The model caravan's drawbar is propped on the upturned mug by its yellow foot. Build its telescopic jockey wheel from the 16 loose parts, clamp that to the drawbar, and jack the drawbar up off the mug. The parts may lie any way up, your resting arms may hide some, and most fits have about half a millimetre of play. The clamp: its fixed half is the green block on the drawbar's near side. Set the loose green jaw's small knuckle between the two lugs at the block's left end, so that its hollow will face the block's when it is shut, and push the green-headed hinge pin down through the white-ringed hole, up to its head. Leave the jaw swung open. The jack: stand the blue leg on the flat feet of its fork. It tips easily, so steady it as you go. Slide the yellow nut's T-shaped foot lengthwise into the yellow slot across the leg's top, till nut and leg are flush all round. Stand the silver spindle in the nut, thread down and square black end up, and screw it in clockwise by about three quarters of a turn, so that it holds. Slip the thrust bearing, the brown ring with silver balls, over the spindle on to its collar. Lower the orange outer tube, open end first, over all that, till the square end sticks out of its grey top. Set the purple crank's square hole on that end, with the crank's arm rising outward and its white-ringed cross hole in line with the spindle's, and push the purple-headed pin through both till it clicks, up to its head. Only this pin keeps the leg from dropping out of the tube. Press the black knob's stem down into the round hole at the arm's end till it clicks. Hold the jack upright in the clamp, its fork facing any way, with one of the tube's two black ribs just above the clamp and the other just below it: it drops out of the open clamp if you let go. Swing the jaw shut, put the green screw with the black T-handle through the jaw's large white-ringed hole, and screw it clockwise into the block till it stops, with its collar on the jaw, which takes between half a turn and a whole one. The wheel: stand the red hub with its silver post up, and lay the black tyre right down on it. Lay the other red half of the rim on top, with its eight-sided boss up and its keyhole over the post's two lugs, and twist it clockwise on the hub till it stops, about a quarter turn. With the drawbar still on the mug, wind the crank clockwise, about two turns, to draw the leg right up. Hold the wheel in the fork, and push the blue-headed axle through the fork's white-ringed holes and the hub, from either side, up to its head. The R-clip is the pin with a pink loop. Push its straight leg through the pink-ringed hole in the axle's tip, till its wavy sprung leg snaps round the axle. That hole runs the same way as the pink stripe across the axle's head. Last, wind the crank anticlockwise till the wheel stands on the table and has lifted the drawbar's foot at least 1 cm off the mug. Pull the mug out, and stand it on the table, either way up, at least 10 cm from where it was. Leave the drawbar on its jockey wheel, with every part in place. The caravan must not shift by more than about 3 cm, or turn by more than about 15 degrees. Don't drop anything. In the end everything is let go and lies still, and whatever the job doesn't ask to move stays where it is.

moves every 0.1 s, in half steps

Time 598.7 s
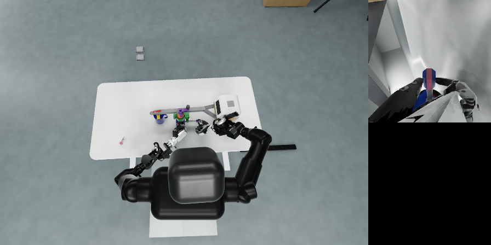C570 R527787363452540578499589454019e590701307 L497790352500551586600496503024e422755263

R493498500e488490507
R491492504
R493496500
R492496497
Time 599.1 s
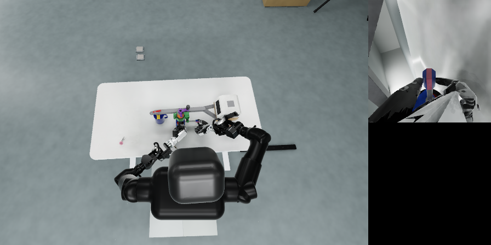C570 R527787363452540578499589454019e589700307 L497790352500551586600496503024e422755263

R492496497
R492498497
R489498498
R488498500
